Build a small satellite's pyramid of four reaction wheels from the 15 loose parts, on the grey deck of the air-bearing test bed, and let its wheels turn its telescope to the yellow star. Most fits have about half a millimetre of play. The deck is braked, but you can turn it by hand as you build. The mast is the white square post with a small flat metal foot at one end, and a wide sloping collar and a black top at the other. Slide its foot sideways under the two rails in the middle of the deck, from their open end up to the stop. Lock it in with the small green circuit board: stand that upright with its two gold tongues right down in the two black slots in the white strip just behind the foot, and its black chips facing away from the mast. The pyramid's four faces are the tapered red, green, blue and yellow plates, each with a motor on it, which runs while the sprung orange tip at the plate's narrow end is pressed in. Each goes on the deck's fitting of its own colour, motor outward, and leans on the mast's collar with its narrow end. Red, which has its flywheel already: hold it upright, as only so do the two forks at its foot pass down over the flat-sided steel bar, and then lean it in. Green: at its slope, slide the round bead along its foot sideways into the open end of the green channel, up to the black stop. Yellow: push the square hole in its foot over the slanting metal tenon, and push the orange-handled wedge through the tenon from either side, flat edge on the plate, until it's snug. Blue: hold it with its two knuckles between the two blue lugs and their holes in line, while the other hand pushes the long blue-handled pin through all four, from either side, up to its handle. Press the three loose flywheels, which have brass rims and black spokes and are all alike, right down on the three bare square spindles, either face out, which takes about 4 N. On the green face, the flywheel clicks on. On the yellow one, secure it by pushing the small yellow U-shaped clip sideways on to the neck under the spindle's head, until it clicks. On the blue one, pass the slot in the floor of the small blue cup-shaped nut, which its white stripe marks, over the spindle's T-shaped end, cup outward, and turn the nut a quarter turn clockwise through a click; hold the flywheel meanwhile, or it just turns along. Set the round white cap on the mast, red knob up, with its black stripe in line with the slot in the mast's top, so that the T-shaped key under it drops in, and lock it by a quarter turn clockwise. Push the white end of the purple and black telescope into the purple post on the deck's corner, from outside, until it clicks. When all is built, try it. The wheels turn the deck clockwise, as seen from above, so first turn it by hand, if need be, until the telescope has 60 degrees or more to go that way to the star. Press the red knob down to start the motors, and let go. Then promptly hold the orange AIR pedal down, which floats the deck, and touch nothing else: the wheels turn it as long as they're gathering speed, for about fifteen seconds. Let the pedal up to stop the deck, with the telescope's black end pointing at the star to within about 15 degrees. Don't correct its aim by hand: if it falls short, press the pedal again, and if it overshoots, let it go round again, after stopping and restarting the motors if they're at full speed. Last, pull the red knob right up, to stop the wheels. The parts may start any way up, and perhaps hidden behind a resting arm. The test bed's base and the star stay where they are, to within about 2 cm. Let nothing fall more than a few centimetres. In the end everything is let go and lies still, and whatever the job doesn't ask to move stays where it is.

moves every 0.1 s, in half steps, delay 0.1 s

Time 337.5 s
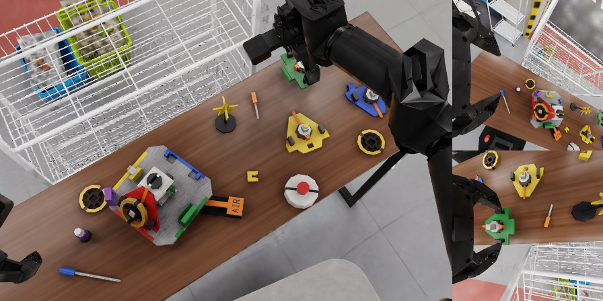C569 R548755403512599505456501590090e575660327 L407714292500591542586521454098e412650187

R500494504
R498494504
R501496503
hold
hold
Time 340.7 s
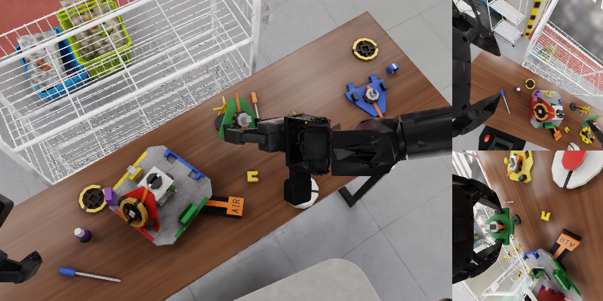C569 R508737357446571546416461461090e621654318 L407714292500591542586521454098e412650187

R463506444525476502490
R464506446527478502490
R462506441528478501490
R463508442527478498490
R459504438528478501490
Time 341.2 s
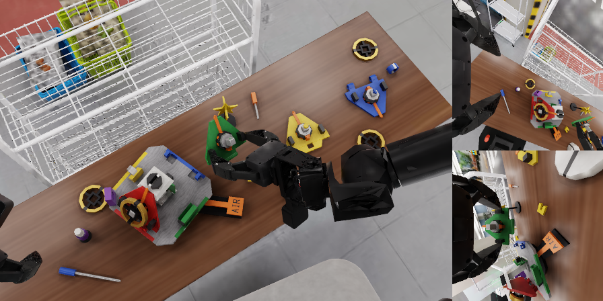C569 R499737345435556551428475436090e617660319 L407714292500591542586521454098e412650187

R458504439530480501490
R475508460515488500490
R480508466512492498490
R475502466515492500490
R471506456513490499490
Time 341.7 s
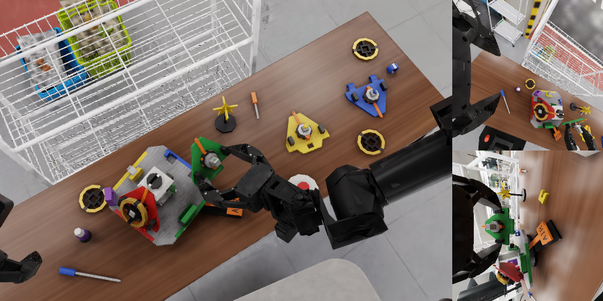C569 R490736335429545553437490423090e610665320 L407714292500591542586521454098e412650187

R481506468512494498490
R485508474506496500490
R488512478504496500490
R491512481
R490510483503498499490
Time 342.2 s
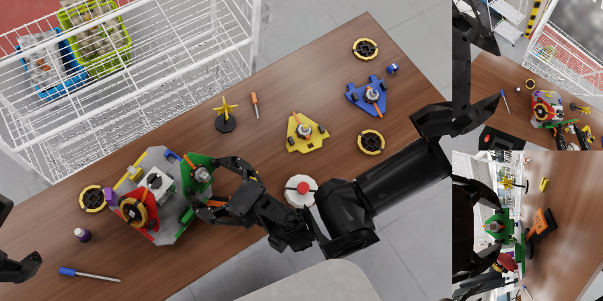C569 R486737328426541554440497420090e605670320 L407714292500591542586521454098e412650187

R491508485
R492508484502498501490
R492508484
R495508487500498500490
R497504492
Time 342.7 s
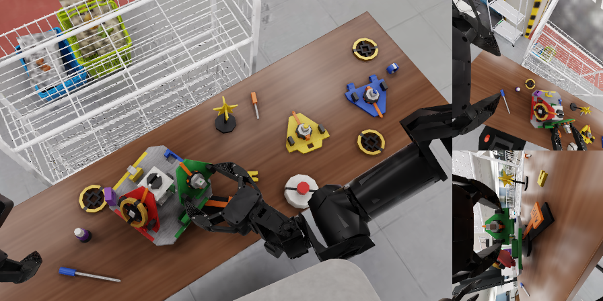C569 R484739326426540554441499419090e602672319 L407714292500591542586521454098e412650187

R500504496
R498502495
R498502495
R498502495
hold
hold
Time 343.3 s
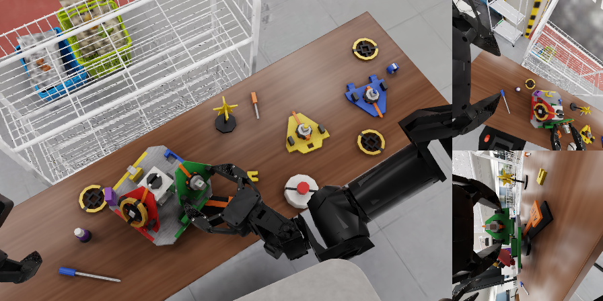C569 R484739325426540554441499419090e602672319 L407714292500591542586521454098e412650187

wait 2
R501504498
R502506494499498497490
R501506492
R497500492
R496500494
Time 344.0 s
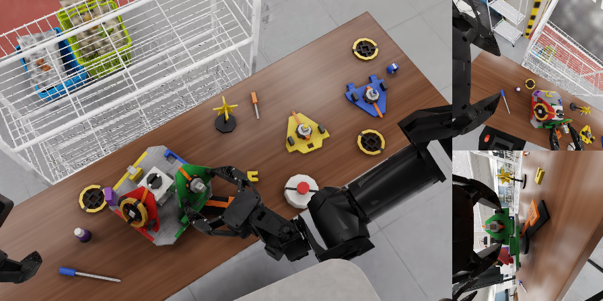C569 R484740324426541553442499419090e601672319 L407714292500591542586521454098e412650187

R497500497
hold
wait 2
R501500498
R498500495
R495500491
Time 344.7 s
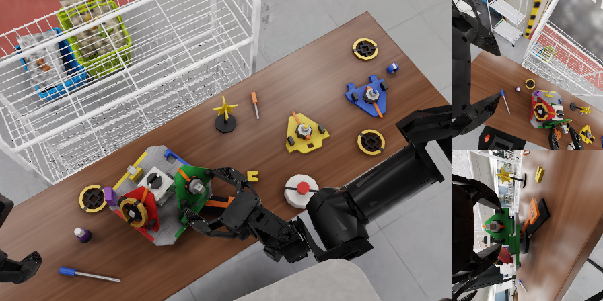C569 R483740323426541553442499419090e601673319 L407714292500591542586521454098e412650187

R493500491
R494498493
R494498493
R496498494
R496500494
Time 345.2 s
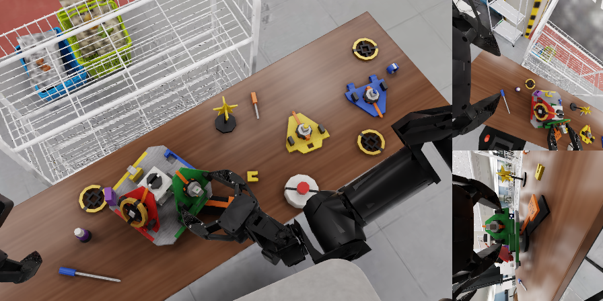C569 R482740322426541553441499419090e599673319 L407714292500591542586521454098e412650187

R496500494
R496498494
R496498494
R496500494
R496500494
R498498495
R497498497
R497500497
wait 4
R502498501500504500490
R505498504499508502490
R504498502
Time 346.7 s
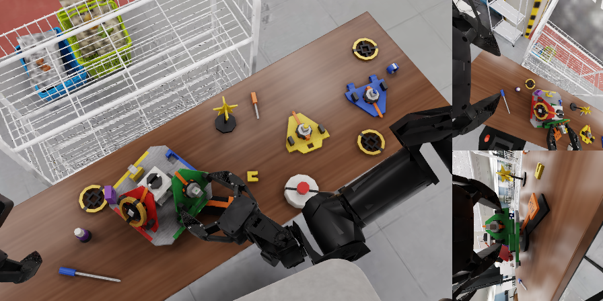C569 R482740321426541554441499420090e599674319 L407714292500591542586521454098e412650187

R505498504
R502498505
R501498507
R502502505
R505502504
R505502504
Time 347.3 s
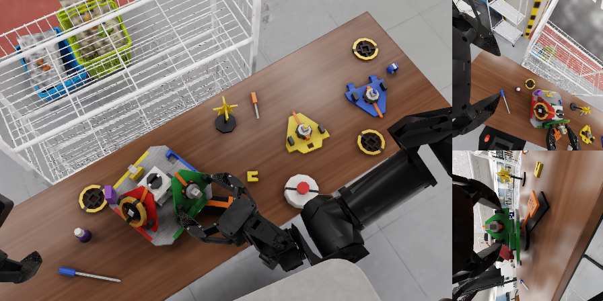C569 R482740321427541554440498420090e598675319 L407714292500591542586521454098e412650187

R504500506
R503502503
R501502503
R503502503
R504502506
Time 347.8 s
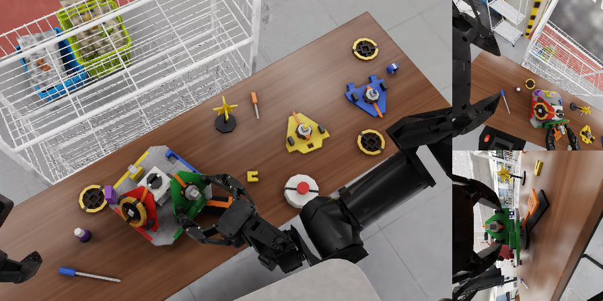C569 R481740320426540554440498420090e598675319 L407714292500591542586521454098e412650187

R506502507
R506502507
R504500506
R502500505
R503500503
R503500503
hold
